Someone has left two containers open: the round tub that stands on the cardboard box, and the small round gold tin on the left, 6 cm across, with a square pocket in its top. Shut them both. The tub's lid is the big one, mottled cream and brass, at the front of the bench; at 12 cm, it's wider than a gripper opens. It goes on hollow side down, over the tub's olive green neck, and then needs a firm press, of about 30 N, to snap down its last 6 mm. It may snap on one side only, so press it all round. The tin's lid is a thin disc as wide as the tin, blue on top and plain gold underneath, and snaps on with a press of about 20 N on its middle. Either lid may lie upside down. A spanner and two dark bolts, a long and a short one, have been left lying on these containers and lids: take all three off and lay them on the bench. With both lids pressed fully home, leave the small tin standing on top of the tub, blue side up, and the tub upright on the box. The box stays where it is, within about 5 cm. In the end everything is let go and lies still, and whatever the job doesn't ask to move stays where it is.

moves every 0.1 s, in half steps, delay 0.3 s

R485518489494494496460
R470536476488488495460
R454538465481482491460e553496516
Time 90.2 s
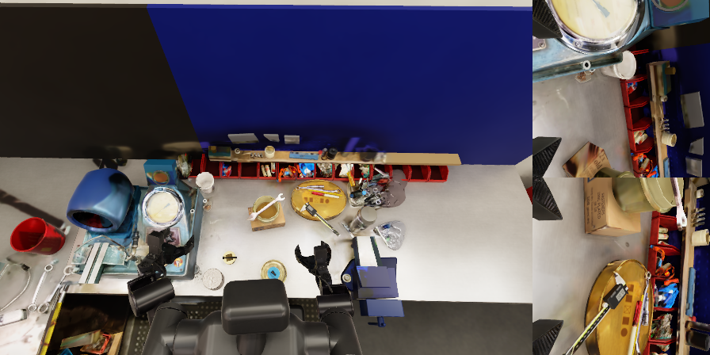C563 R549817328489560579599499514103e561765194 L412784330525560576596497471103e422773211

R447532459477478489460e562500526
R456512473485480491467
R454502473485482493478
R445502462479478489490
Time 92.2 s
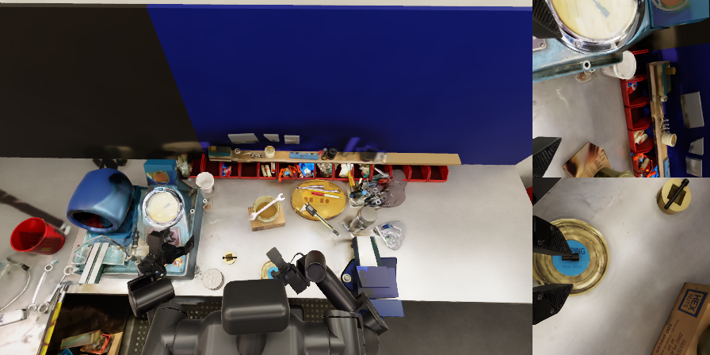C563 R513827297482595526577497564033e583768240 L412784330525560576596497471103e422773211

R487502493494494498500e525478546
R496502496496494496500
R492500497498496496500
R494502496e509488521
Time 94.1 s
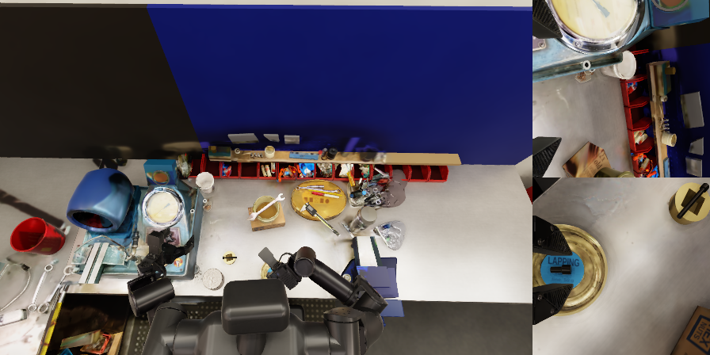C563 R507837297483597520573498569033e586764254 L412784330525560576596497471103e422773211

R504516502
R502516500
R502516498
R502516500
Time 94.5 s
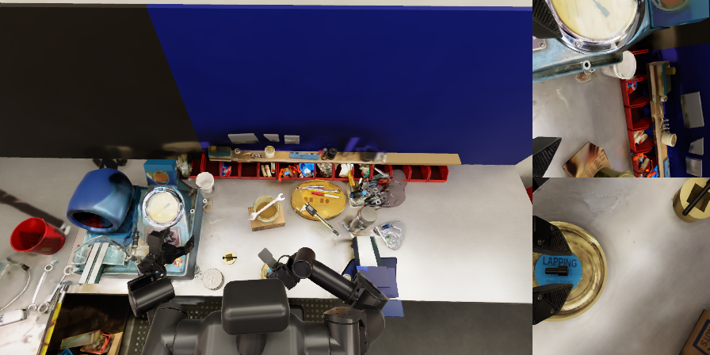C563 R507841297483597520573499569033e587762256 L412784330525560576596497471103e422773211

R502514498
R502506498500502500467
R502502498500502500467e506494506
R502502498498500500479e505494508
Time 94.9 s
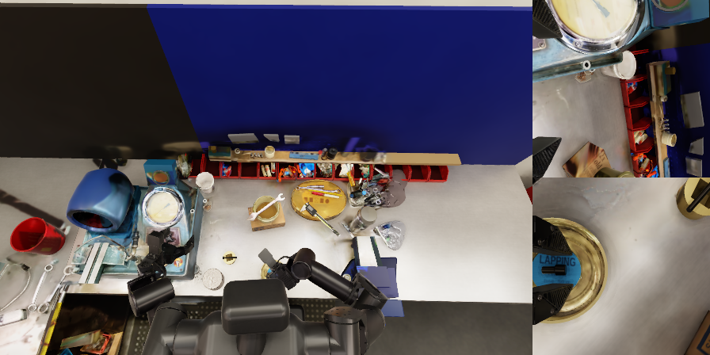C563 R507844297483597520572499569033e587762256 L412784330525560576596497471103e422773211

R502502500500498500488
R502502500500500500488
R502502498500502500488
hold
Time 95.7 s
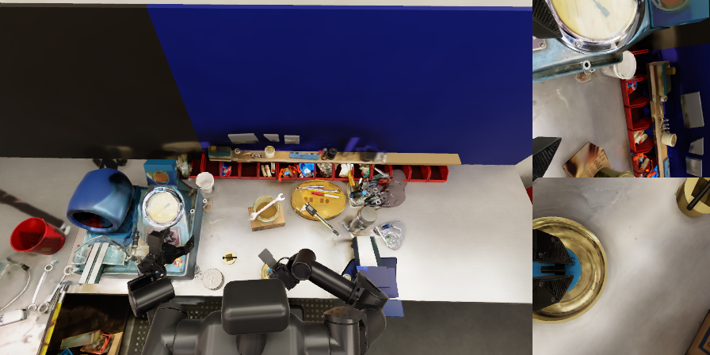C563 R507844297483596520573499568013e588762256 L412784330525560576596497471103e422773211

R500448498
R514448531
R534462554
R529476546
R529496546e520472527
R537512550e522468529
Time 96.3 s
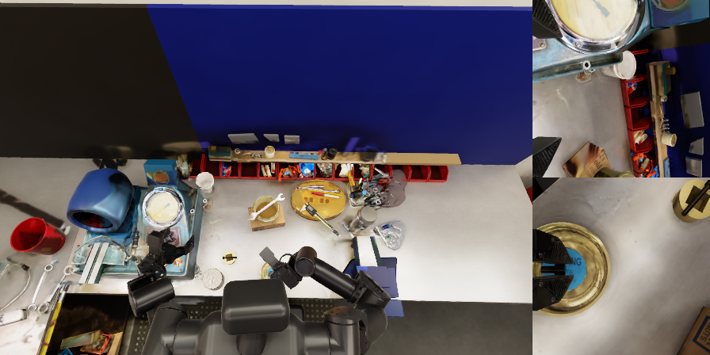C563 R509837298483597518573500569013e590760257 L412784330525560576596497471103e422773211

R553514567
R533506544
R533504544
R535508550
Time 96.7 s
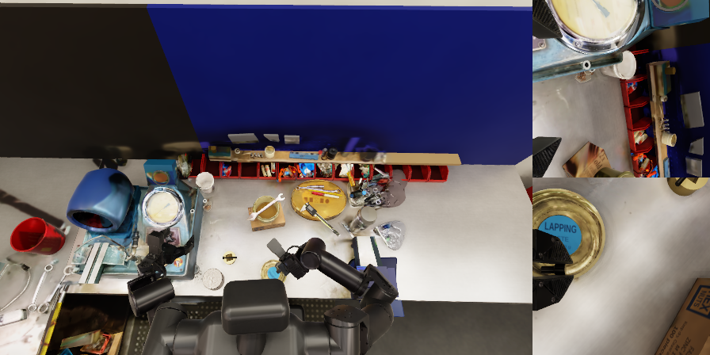C563 R517838307483597519573500569013e594755262 L412784330525560576596497471103e422773211

R542508555
R531506544
R516500527
R509508519
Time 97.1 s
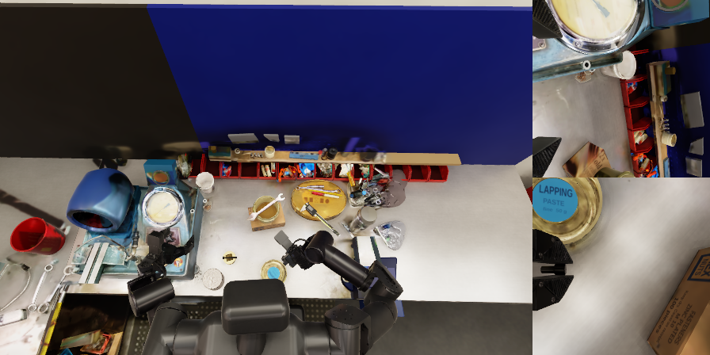C563 R524840316483597519573499568013e596751264 L412784330525560576596497471103e422773211

R507516518
R509516513
R505510514
R503506512
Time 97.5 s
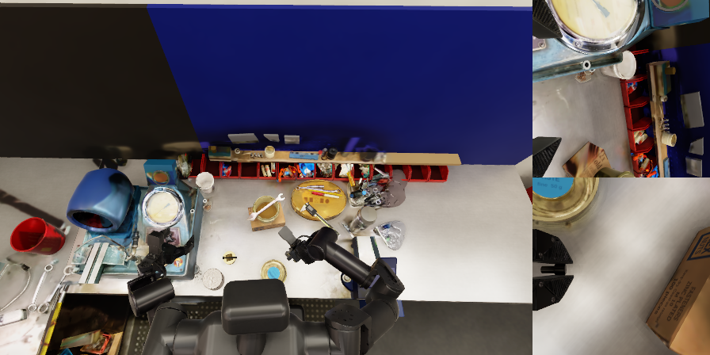C563 R528842321483597520573499568013e597749265 L412784330525560576596497471103e422773211

R501506510
R496510506
R494512504
R494512502
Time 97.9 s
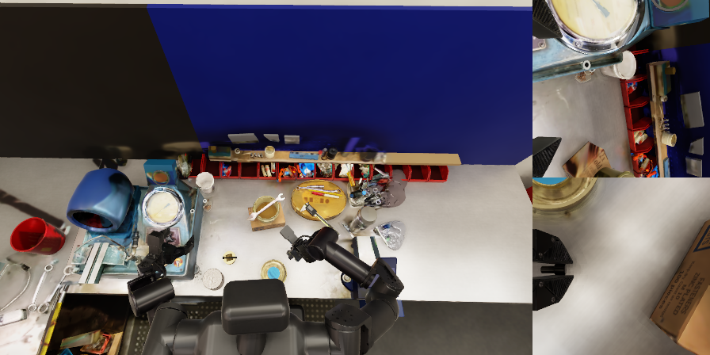C563 R530845322483597519573499568013e597749266 L412784330525560576596497471103e422773211

R494506502
R494502500500500500516
R494498502500500500516
R496498500500500500513
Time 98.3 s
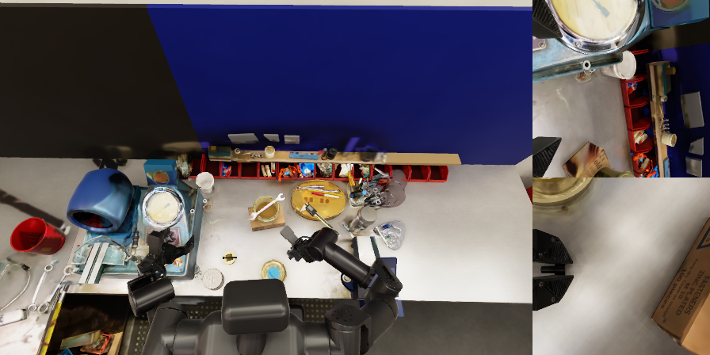C563 R530848323484597520573498568013e597750266 L412784330525560576596497471103e422773211

R496498502500500502505
R496498502
R500498504
hold
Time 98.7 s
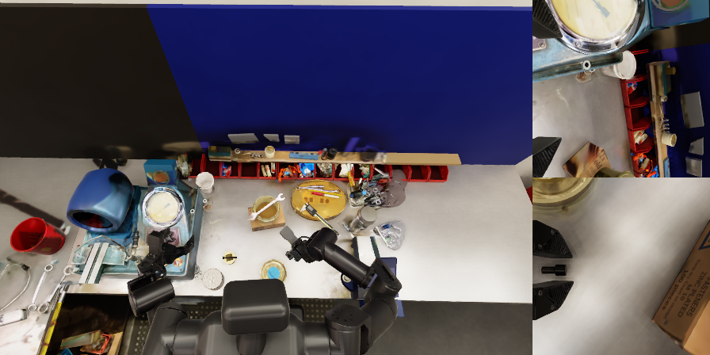C563 R530848322484597519573499568027e596750266 L412784330525560576596497471103e422773211

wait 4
R500472500 L516502507498504502460
R500446500 L535506512496508502460
R505434514506498506500 L555504520494512504460
R511438515513498509500 L564506526494514506477
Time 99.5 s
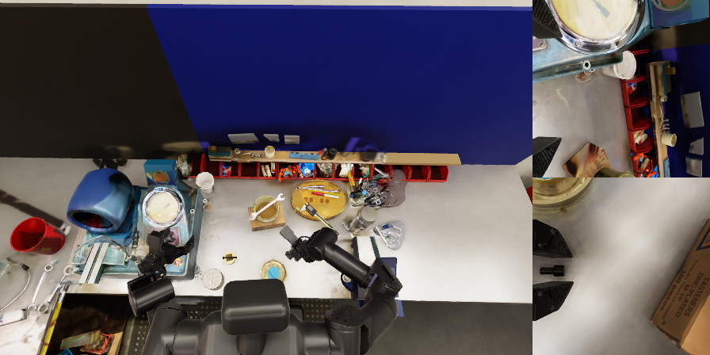C563 R530847322483597519573499568028e597749266 L413785330525560576596497471101e421773212

R517442513513498511500 L572502531495518508492
R508468501507498508500 L543502519496510504500e470500536
R516474505511498509500 L543498519498510504500
R516466507515496515500 L555506520494512506500
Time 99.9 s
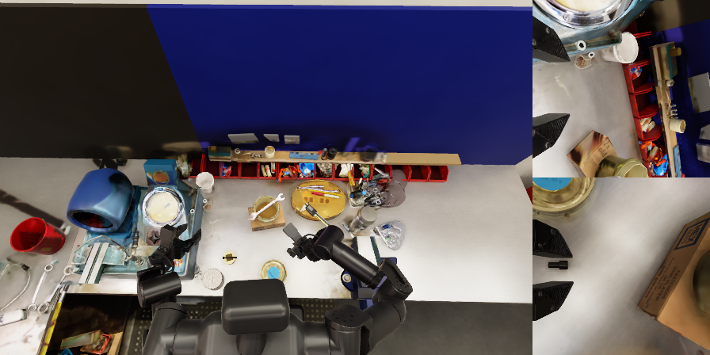C563 R531835324478595524573499569028e603744264 L424787334528565571593499464059e416773218

R530462506515496515500 L570506529492516507500
R516476501509496511500 L544502523496512504500
R518478501511498509500 L544498523498510504500
R516466505515496515500 L558506522494512506500
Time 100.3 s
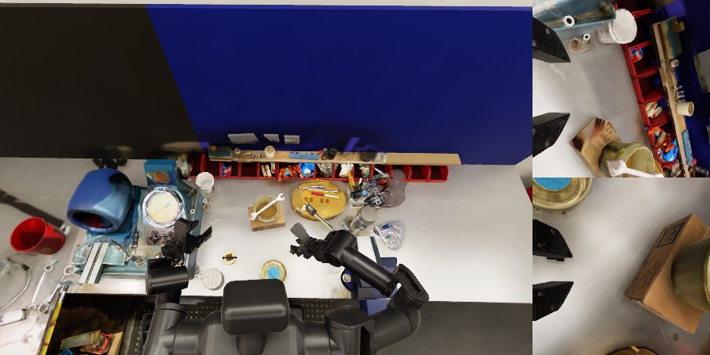C563 R534827327469590532571499570028e610737257 L434788337532569565590500456059e411773227

R528464506515496517500 L572506527492516507500
R520480501509498509500 L553504518492510505500e556514554
R522482501509498509500 L567504520492512505500e556508558
R518466507515496517500 L580506527492516505500
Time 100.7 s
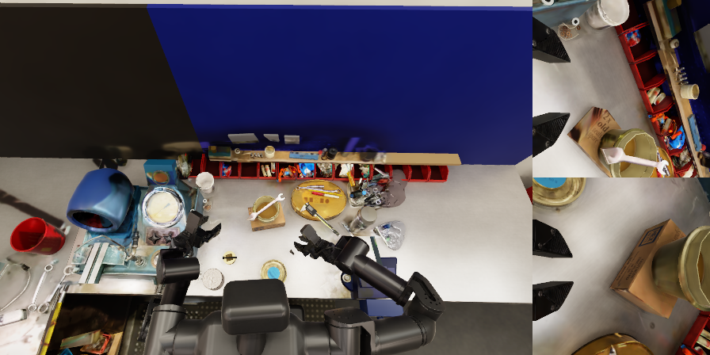C563 R537820329459582540569499572028e617729250 L443789342534572561586503450059e411774238

R533466508515498517500 L578504531492518505500
R522484501507498510500 L547500521496510502500
R518494497504500504500 L546494521496510502500
R510486501509498507500 L560496524494512506500
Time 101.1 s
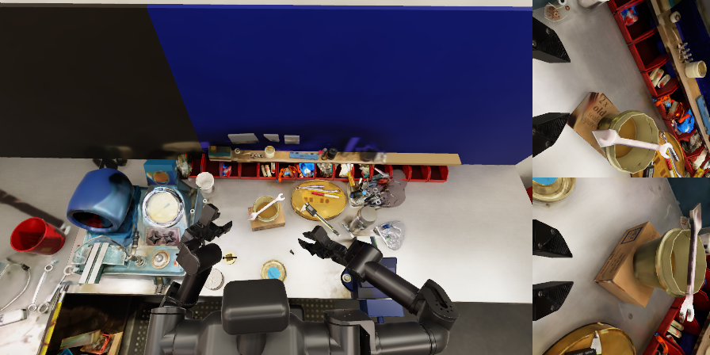C563 R541813332449572547567499574028e620721245 L456791346536577553581502442059e421775249

R516486501507498510500 L572492529494514506500
R514498497 L547492519496510502500
R508504495 L544488521496510504500
R500504494 L558486524494512506500
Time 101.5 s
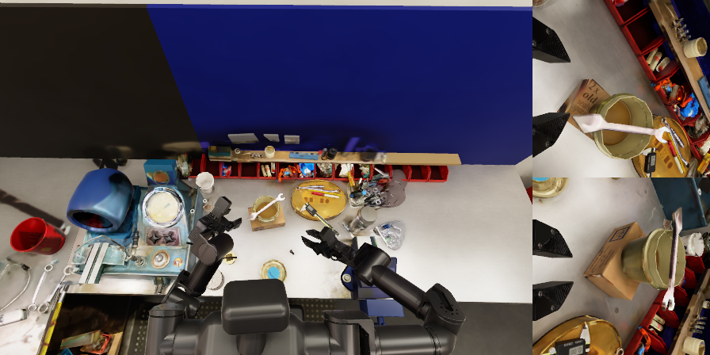C563 R544808333444565551566499575028e622717242 L466791350537580547576502435059e426773259

R500504496 L570482529494514506500
R498502496 L546484521496510504500
R498502496 L542484521496508504500
R498502496 L547486521494510504500
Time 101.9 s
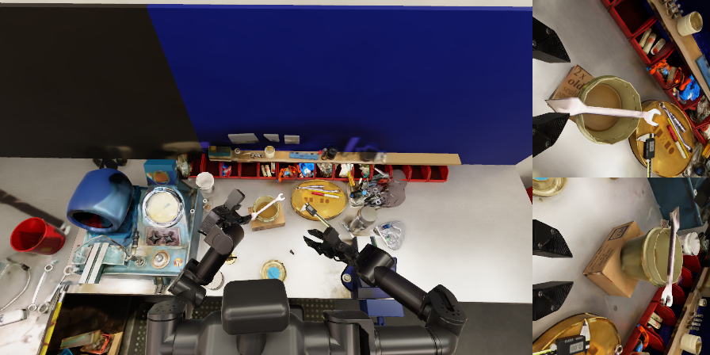C563 R545808333443565551566499575028e622716242 L477790354538583540570502429059e432770269

L551484519494510504500
L539484515494508506500
L533486512494506504500
L525488510496504504500
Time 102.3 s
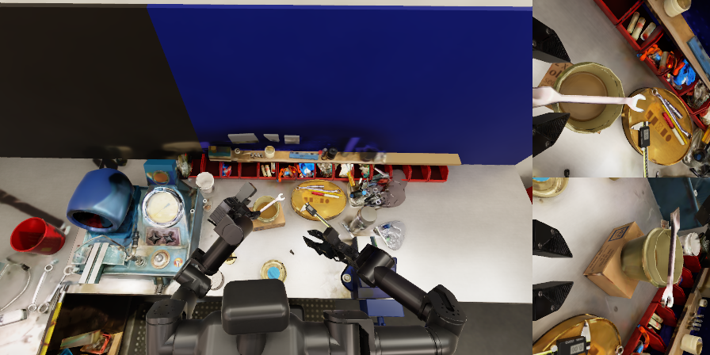C563 R545808332443565551566499575028e622716242 L487788358539585535565501424059e436765278

L520490507496502504500
L518492505
L514494503496502504500
L514494501
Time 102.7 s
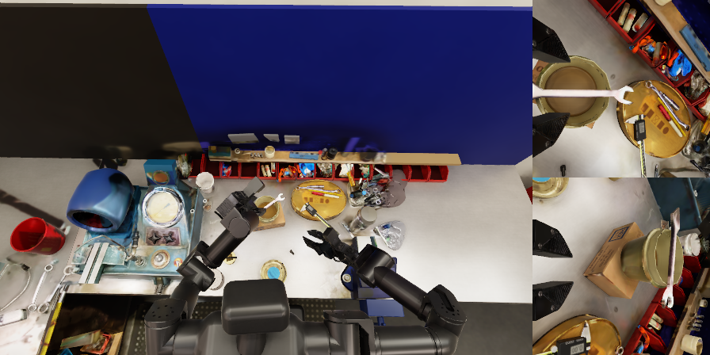C563 R545808332443565551566499575028e622716242 L493786360539587531561501421059e439761283

L510494503
L512494503496502502500
L512494503
L506494504
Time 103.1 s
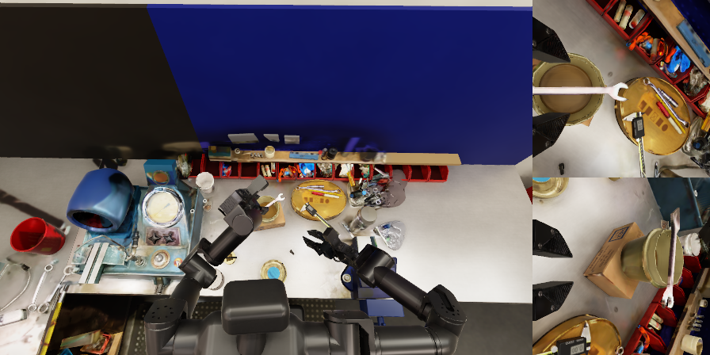C563 R545808332443565551566499575028e622716242 L495785361539587530560501420059e441759285

L504498500
hold
hold
L506522502
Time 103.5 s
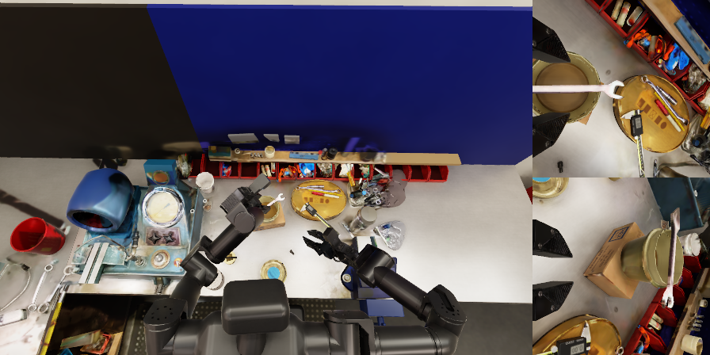C563 R545808332443565551566499575028e622716242 L497785362539588528559500419059e443758286

L510544505
L508538497
L502530498
L502532500
L502532498
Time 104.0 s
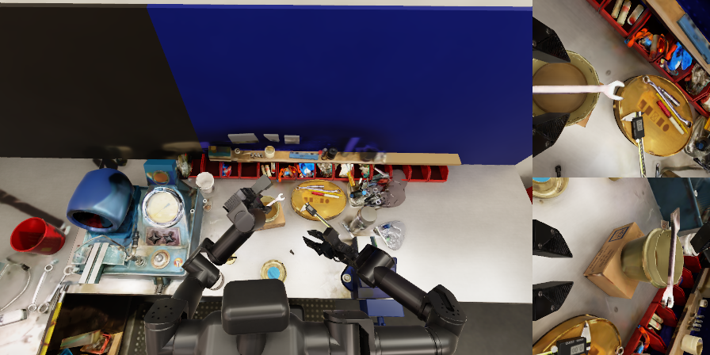C563 R545808332443565551566499575028e622716242 L498789363538588528559500419059e444759285

L502526498
L502520500
L502514500
L500512500
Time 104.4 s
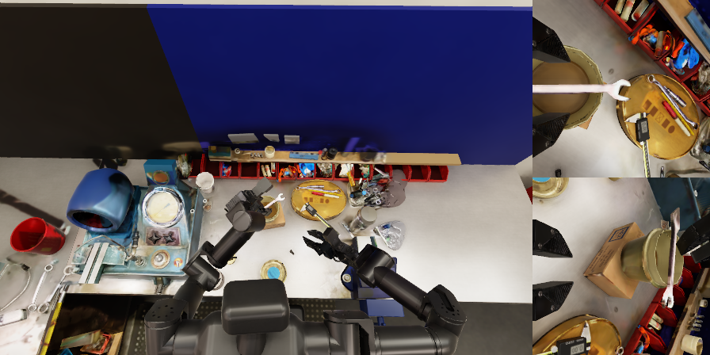C563 R545808332443565551566499575028e622716242 L499796363538588528559500419059e444761283

L500512498
L500512498
L500512498
L500512500
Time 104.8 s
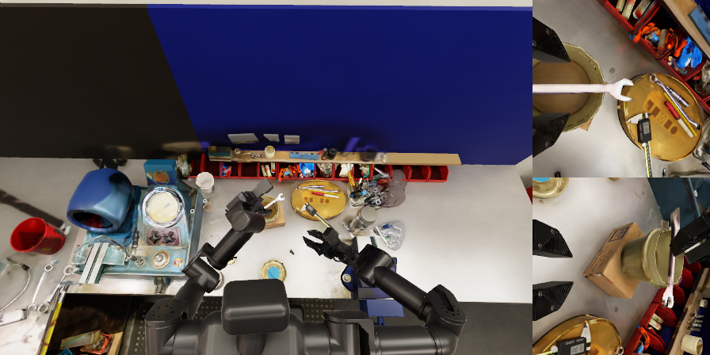C563 R545808332443565551566499575028e622716242 L499799363538588528559500419059e444762282

L500508500500500500460
L500502500500500500460
L500500500500500500460
L498502500500500500470
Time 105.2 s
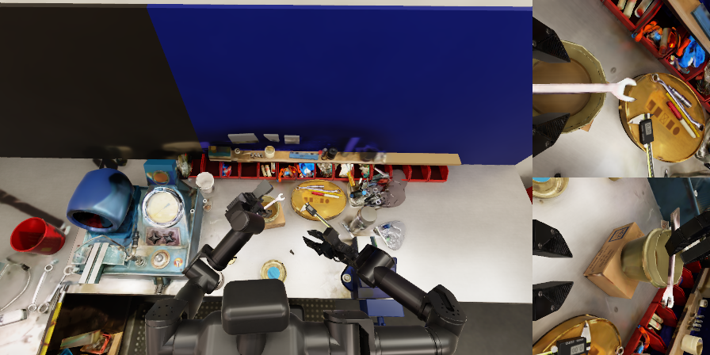C563 R545808332443565551566499575028e622716242 L499801363538588528559500419054e444762281

L498502500500500500471
L498500500500500500471
L498500500500500500471
L498502500
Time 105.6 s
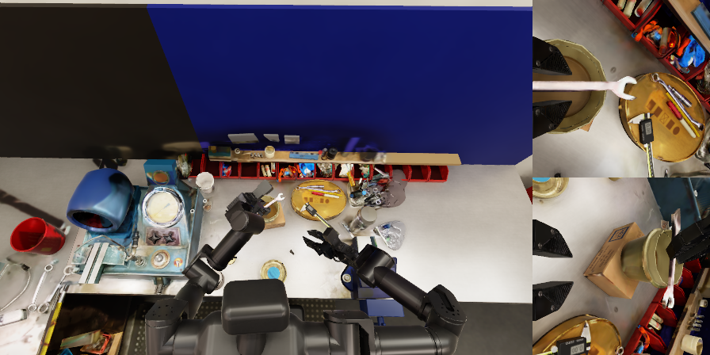C563 R545808332443565551566499575028e622716242 L499801363538588528559500419030e444762281

L500500500
L500500500
hold
L494472500
L488442501
L465436512
L443450520
L431466517
L457476511
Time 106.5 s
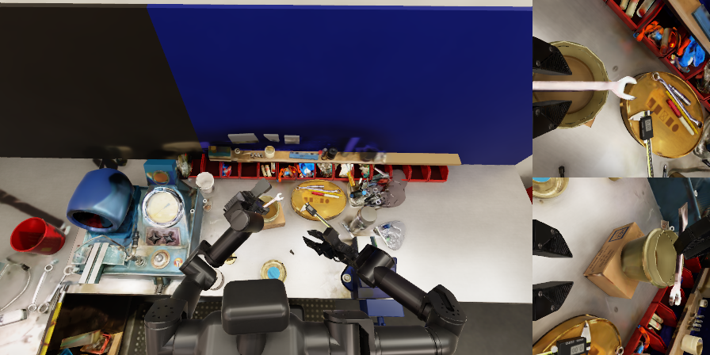C563 R545808332443565551566499575028e622716242 L497795362539588526559498419030e440760284

L453478513
L443478510500498500490
L429474517
L435496514502494500490
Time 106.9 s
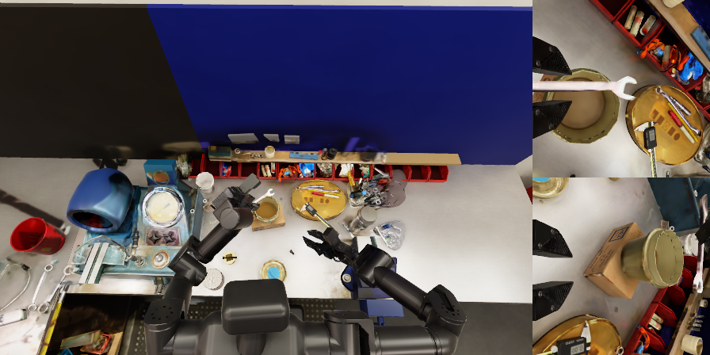C563 R545808332443565551566499575028e622716242 L486790364538588527559500419030e431758287

L437520512504492500490
L458526503500494500490
L472540500498490498490e494518476
L476556504500488498490
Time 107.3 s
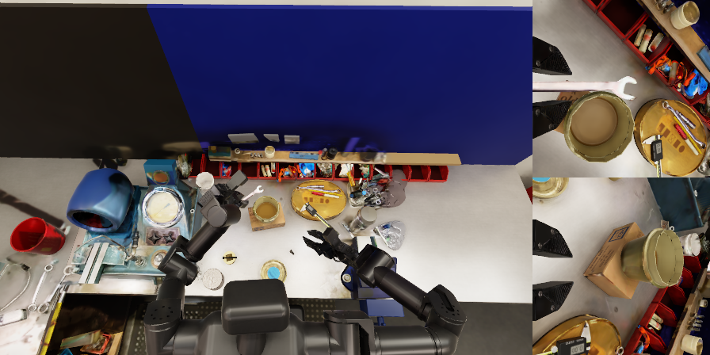C563 R545808332443565551566499575028e622716242 L473788367537588529562501421030e423757286

L478566499500488498490
L492544495498492498490
L492546495498492498490
L484556503500488500490
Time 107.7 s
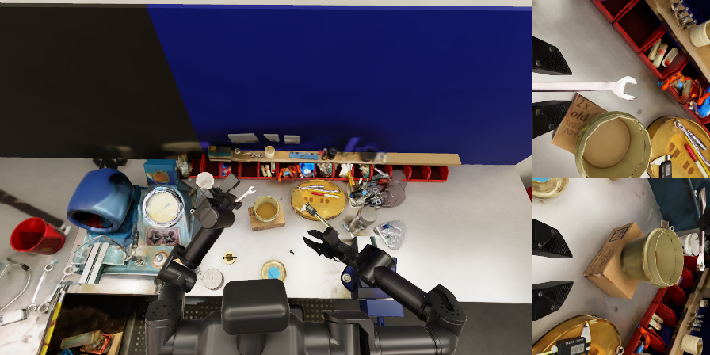C563 R545808332443565551566499575028e622716242 L465798368534588533567501426030e423762280

L482572497498486498490
L494548496498492496490
L492548497498492496490
L484556503500488500490
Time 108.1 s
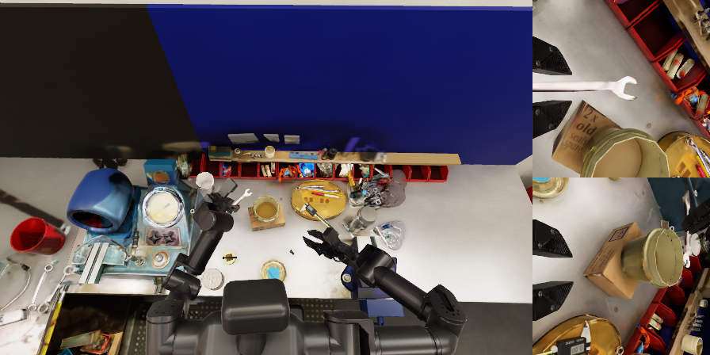C563 R545808332443565551566499575028e622716242 L461809368531588535573502432030e427767274

L482570497498486498490
L494548496500492498490
L490548497500492498490e499506488
L486558503500490498490e495504490
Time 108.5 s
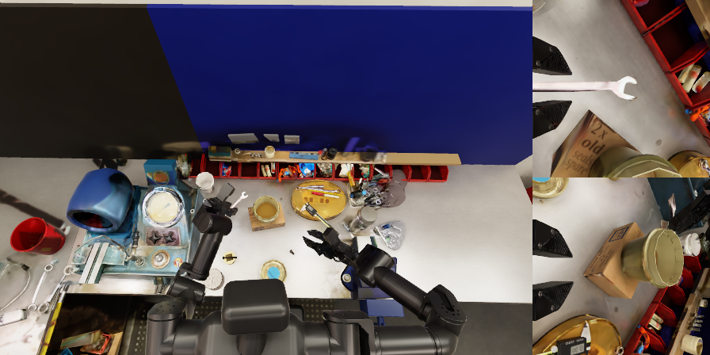C563 R545808332443565551566499575028e622716242 L458820369528588537578501438030e431770269

L474562502498488500490
L486542501498492500490
L500534500500496498490
L502530502502496498490e486500499
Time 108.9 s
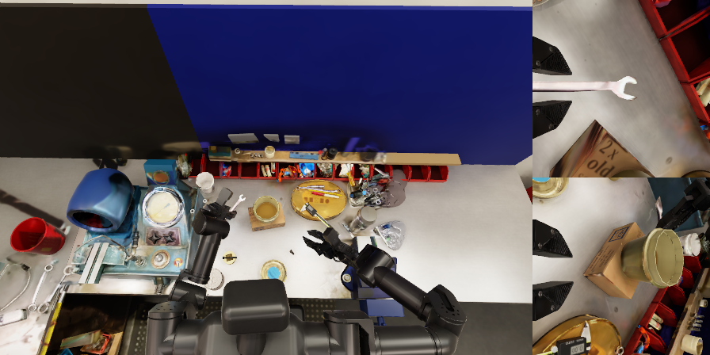C563 R545808332443565551566499575028e622716242 L454832369526588539583501444030e432772265

L500530498e478498501
L490522503
L496518504
L500510504500498500490
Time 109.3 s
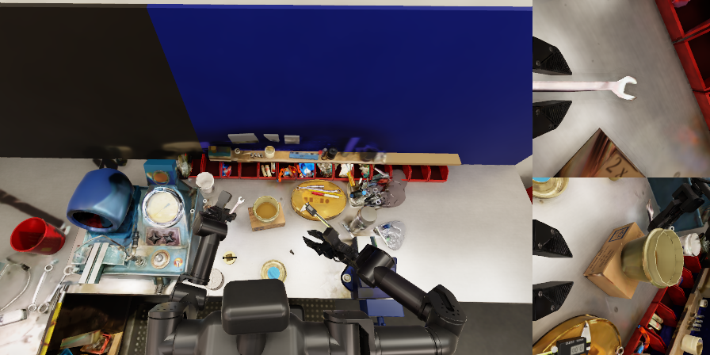C563 R545808332443565551566499575028e622716242 L453840368525588540585499447030e432772264

L502506504e482496507
L506506506e476496508
L494504506
L500506506
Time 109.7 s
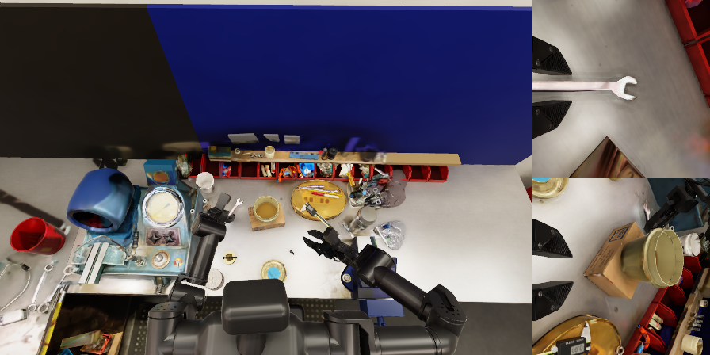C563 R545808332443565551566499575028e622716242 L452844368524589540585500448030e431772264

L504508506
L506504504
L506496506502500498525e484496505
L506494506502500498525e484496505
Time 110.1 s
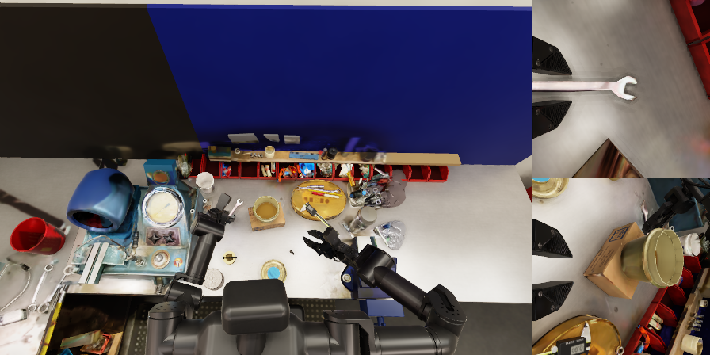C563 R545808332443565551566499575028e622716242 L451847368524589540586500448030e428771265

L496492506502502502522
L502494504502502500509
L502496504
L504498502
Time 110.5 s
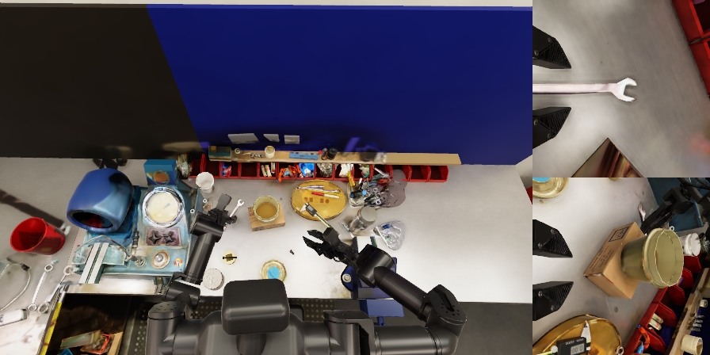C563 R545808332443565551566499575028e622716242 L452847368524588540586500448048e426771266

hold
hold
hold
hold
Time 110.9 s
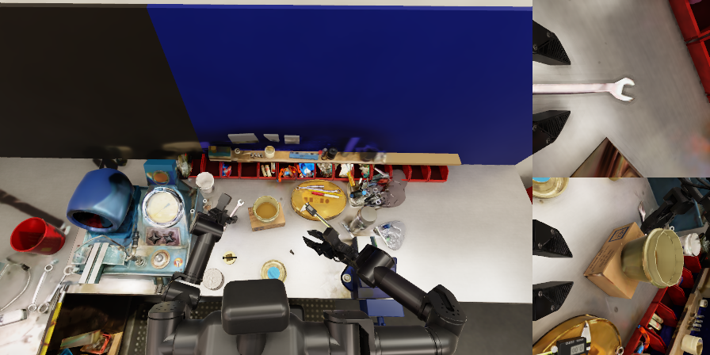C563 R545808332443565551566499575028e622716242 L452847369525588540585500448053e426771266

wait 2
L500474500
L500448500
L499440484500510504476
L500442466498520506476
L496466444496528506483
L493484432497534508494
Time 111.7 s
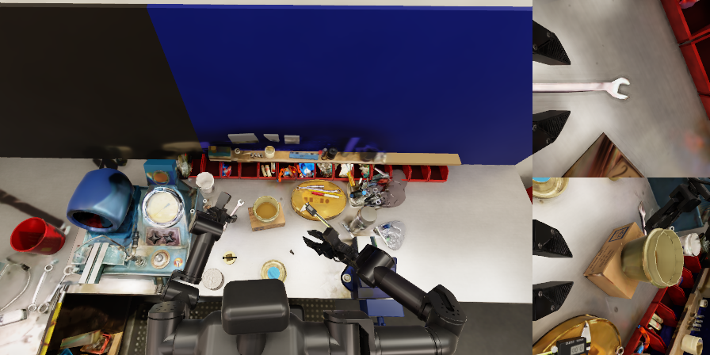C563 R545808332443565551566499575028e622716242 L453840368525588540585500447051e424771265

L491500451497522508500
L493500450496524506500
L500494434494532506500
L493498452496522506500
